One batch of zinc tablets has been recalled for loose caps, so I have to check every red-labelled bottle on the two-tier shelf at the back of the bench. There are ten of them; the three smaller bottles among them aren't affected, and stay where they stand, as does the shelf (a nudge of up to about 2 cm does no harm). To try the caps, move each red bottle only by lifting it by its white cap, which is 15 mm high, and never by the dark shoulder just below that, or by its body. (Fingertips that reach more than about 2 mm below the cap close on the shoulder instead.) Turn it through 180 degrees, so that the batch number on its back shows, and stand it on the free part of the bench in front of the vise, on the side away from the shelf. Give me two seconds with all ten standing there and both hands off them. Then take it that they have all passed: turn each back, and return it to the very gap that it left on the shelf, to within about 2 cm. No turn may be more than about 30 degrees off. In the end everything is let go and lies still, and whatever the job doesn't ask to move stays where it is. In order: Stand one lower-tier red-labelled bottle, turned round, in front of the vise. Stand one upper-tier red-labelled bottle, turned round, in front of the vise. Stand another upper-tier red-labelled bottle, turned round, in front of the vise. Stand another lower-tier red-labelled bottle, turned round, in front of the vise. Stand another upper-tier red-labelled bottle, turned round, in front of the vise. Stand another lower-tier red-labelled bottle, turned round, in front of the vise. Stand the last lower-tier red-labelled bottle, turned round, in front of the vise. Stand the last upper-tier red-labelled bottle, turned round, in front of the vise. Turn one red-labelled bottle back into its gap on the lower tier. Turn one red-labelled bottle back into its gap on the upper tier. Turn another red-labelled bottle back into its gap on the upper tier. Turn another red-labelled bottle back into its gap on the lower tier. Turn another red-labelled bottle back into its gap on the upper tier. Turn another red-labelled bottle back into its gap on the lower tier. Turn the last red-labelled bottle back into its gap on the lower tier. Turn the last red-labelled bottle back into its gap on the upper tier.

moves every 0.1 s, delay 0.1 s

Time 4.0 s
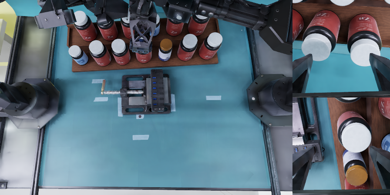C577 R495626327490599502507498600070 L450616345509599508401509495071

R502492509499501498500 L488496510498506503500
R501491507499500498500 L489497508497508503500
R502493507499500498500 L488497509497507504500
R502491507500501499500 L489496508498505503500
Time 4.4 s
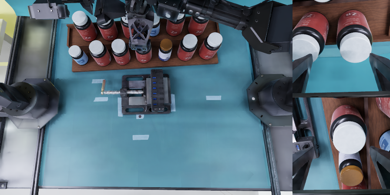C577 R496630329497600500507500600070 L446618348503600503400503504071

R501489505500501500500 L491495506499505501500
R501487504 L492495506499504501500
R501487505500500501500 L492494505499504501500
R501488505500500501500 L493494505499504501500
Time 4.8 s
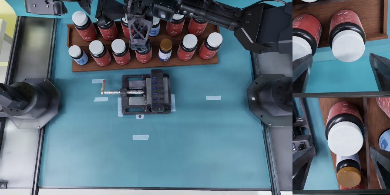C577 R497633331501600498508502600070 L444620349500600499400500509071

R501487505500500501500 L492494505499504501500
R501484503 L495493504
R500481502501500503500 L496493503
R499480501501500504500 L497492502
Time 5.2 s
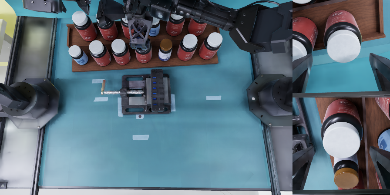C577 R497635332504600497509502600070 L443620350498600497401499512071

R499480501501500504500 L497492501
R499479501502500504500 L497491502
R499479501502500504500 L497491502
R499481500501500504500 L498492502
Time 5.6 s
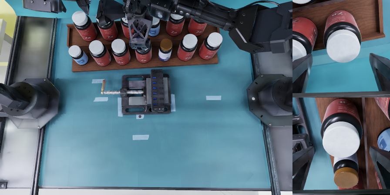C577 R497634332504600497509502600070 L443620350498600497401499513071

R499483500501500504500 L499493501
R500486500501500503500 L499495500
R500491500 L499496499
R500497500 L500498500
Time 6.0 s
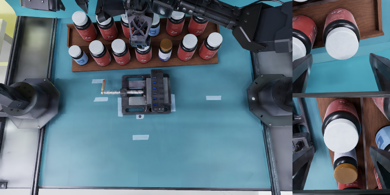C577 R497630332501600498509502600070 L442619351499600498401499513071

hold
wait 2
R499509500 L500507501
R499518500 L499513503
R500518499 L499513502
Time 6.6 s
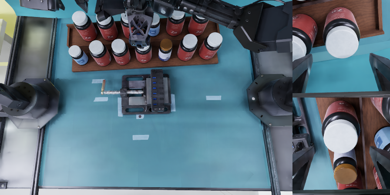C577 R496632332500600499509501600070 L443619352500600499401500513071

R501519499 L498516500
R501519498 L499518499
R501519498 L498519499
R501516498 L499518498
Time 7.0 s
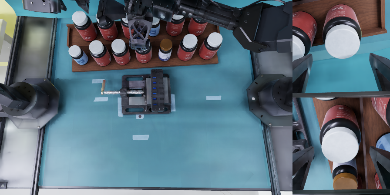C577 R496636332499600499509501600070 L443622352501600501401501513071

R502512498 L499517498497499502500
R503509498 L498518498497499502500
R503507498 L498519498
R502506498 L498519498
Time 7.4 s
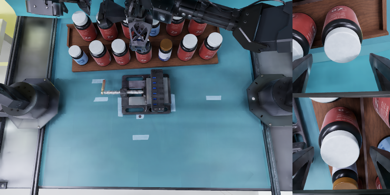C577 R496638332499600499509501600070 L443624352501600500401501513071

R502506498 L498518497
R501505498 L498515497
R501504498 L499512497
R500503499 L498511497
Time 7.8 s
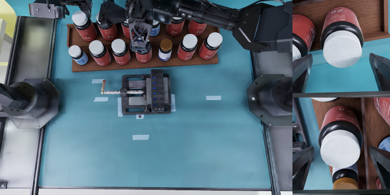C577 R497639332500600499509501600070 L443626352501600500401501513071

R500502499 L498510498
L498510497
L498510497
L499507498
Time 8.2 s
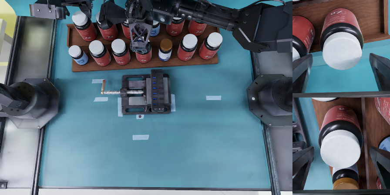C577 R497639332501600499509501600070 L442628352500600499401500513071

L500504499
L500503499
hold
hold
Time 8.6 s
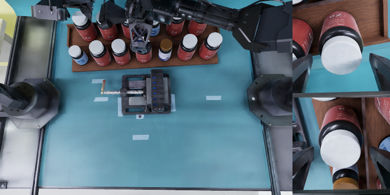C577 R497639332501600499509501600070 L442629352499600498401499512071

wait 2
R500503499
R500505498
R500504498
R500503499
R500501498
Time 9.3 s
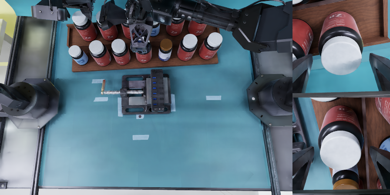C577 R497640332501600499509501600070 L442629352499600498401499512071

hold
R500501498
R500501498
R500501498
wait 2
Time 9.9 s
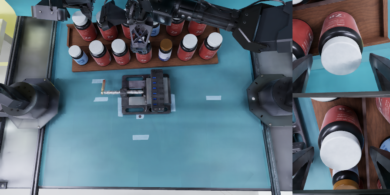C577 R497640332501600498509501600070 L442629352499600498401499512071

hold
hold
R500499499500500500465 L500499500500500500465
R500500499500499500465 L500499500500500500465
R500500499500499500479 L501500500500501500478
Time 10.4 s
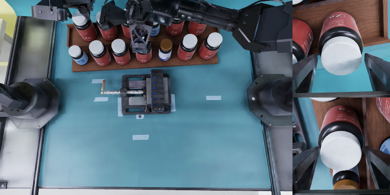C577 R497640332501600498509502600049 L442629352499600498401499512048

R500500499500499500487 L500500500500500500488
R500500499500500500487 L500500500500500500488
R500500500500500500487 L500500500500500500488
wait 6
R500494500 L500493500500493500490
R500487500 L500486500500485500490
R500474500500491500490 L501471502501481500490
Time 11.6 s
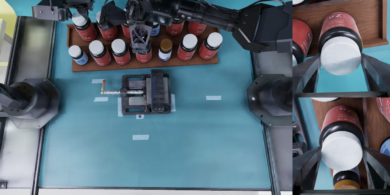C577 R498640331502600498509502600049 L441628351498600497400498503048

R497461501501483502490 L503456503502481499490
R497455501501478502490 L502444503503481498490
R498456500501477502490 L501435502503480498490
R503460494500477501490 L504432495504480498490
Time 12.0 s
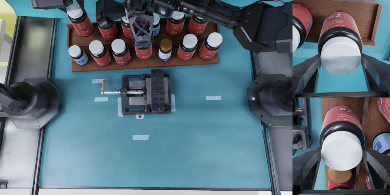C577 R497626331502600498483502599049 L442614352497600495403496478048

R507464487500478501490 L506433487503480498490
R509473483501479501490 L510446476503482498490
R509473481501480503490 L513458469503484498490
R508476485501485503490 L512469471504489497490
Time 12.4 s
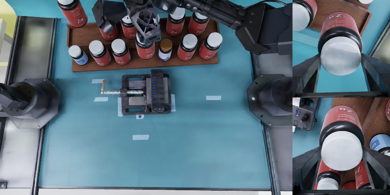C577 R500620325504600498457504590049 L444598345497600495412495454048

R511483484501484502490 L513476469504488497490
R513487482501481502490 L513480466503484497490
R510488487501486503490 L509484475503488497490
R511489482501485503490 L510489473503489497490
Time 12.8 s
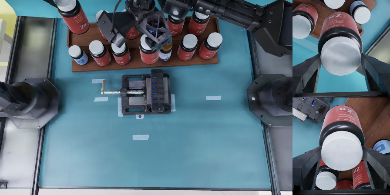C577 R503618319504600498439504580049 L449593335497600497420496440048

R514491479500482502490 L510492470502484498490
R517490472500478502490 L512494463502482499490
R518491467500477502490 L513494461502482498490
R519492465500476502490 L512494463502481498490
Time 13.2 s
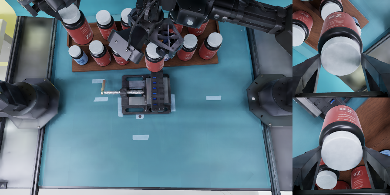C577 R508617310504600498421504562049 L453593323497600498437496422048

R520493464500477502490 L512494464501481498490
R520494465500477502490 L512494465501481498490
R520494466500477502490 L512495464501482498490
R520495466500477501490 L512494464502482498490
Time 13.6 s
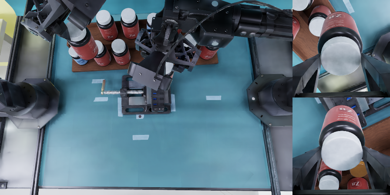C577 R515616297503600499407503535049 L458593311497600498460497409048

R520495466500477501490 L512494464502482498490
R520496466500477501490 L512494464502481497490
R519496466500477501490 L513494465501481497490
R519497466500477500490 L514494465501481497490
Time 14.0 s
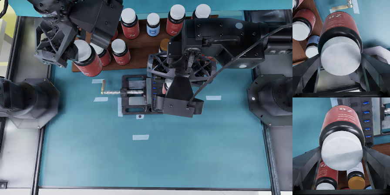C577 R522615284502600500400502507049 L462593298496600499484498401048

R520498466500477500490 L516493465501481497490
R520500466500477500490 L518494463501481498490
R519500466500477500490 L518495463501481498490
R519502467500477500490 L518496462501482497490
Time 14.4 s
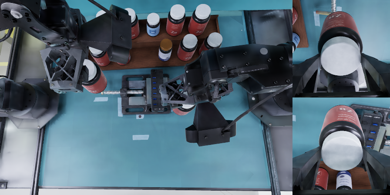C577 R529615272502600500403502477049 L466593285496600500511500401048

R518503468500477500490 L518496461501482497490
R512502478500485500490 L514495473501489497490
R511504479500486499490 L514497474501489497490
R512504478500484500490 L515499471501486497490
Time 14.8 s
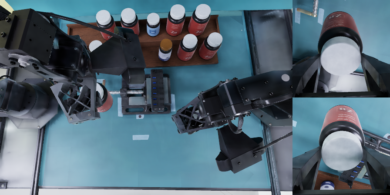C577 R535616262502600500410502455049 L471593273496600500529501404048

R511504480500486500490 L514499473500488497490
R512505479500486500490 L515501470500490497490
R512506480500485499490 L516504469500487497490
R511507479500485499490 L516506468500487497490
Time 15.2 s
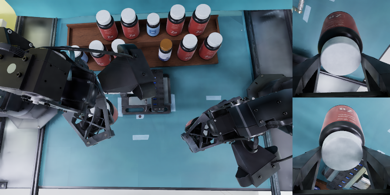C577 R539618254502600500421501439049 L475596263495600501545503411048

R511508479500485499490 L515509467500488497490
R511509479500485499490 L516512467500488497490
R512509479500485499490 L516513467500488497490
R512511478500484499490 L515516469500487497490
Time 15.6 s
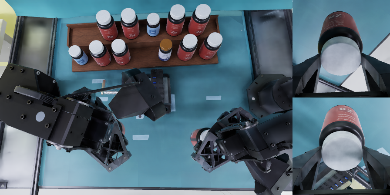C577 R543620246502600501434502425049 L479602251495600501559504420048

R512513478501484499490 L514518470500487496490
R512513478501485500490 L514519472500488496490
R511517480501485499490 L513523474500488497490
R510519481501484499490 L511527476500487497490
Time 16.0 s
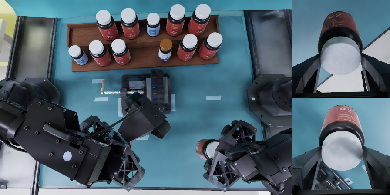C577 R548624238501600500450501413049 L483611241496600501572503431048

R509522483501484499490 L510528478501487498490
R506527486501484498490 L509531481501487498490
R504531491502484498490 L508533484500487498490
R502531495502485498490 L507532486500487498490
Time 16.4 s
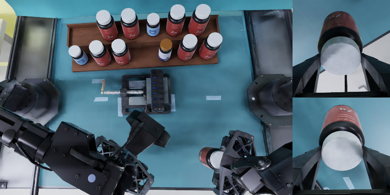C577 R551631233500600500469500405049 L486624233496600501583504445048

R501531498502485498490 L505530490500486498490
R499528501502485498490 L503527494500487498490
R499524502502487498490 L502523496500489498490
R499519503502491498490 L502514498500493498490
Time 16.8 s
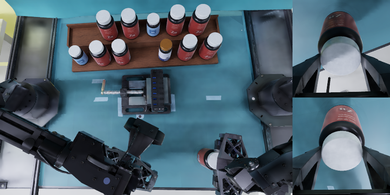C577 R551638232500600500488500401049 L487635231496600501591504460048

R499515503502496498490 L501510499500492498490
R498513504502499498490 L501508499500491497490
R498513504502500497490 L501508500500492498490
R498512505502500497490 L501506500500494498490
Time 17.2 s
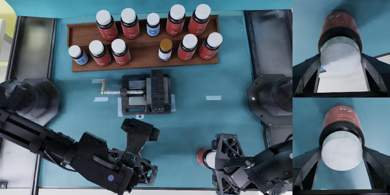C577 R551640232499600500492500400049 L487640231497600501595503470048

R498512505502501497490 L501505500501494498490
R499510504502501498490 L501501500500496498490
R498508504 L501501501500494498490
R498507504 L500502501500490498490
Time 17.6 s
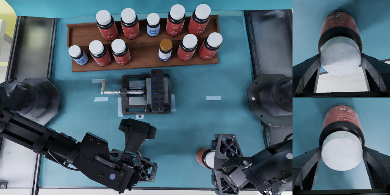C577 R551642232500600500493500400049 L487643231497600501597504477048

R498507505502501498490 L501503502500487498490
R498507504502501498490 L500502502501492499490
R498505504 L500502503501497499490
R498503503 L499502503
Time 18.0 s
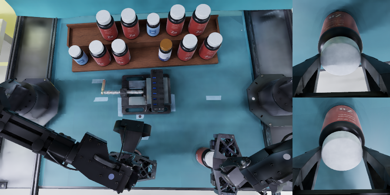C577 R551643233501600501492501400049 L487643230498600500599502487048

L500502503
L500502503
L500502503
L500502503
L500502503
R500499499500500500518 L500502504501500500519
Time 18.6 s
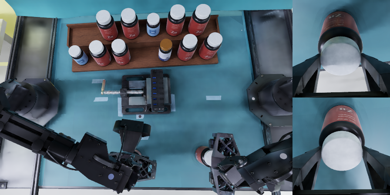C577 R551644233501600502492502400049 L487643230498600500599502487048

R500499500500500500518 L500502503501500500519
R499499500499500500513 L500501503501500499514
L501498503
L501497501
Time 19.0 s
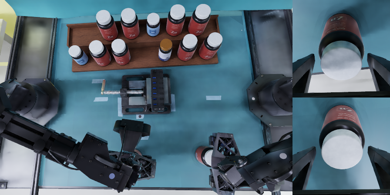C577 R551644233502600502491502400066 L487645231497600501599503487066

L501495500
L501495500
R500489499500501500500 L501487500500501499500
R500478499500503500500 L501478501500502499500
R499465504500507501500 L500469506499506499500
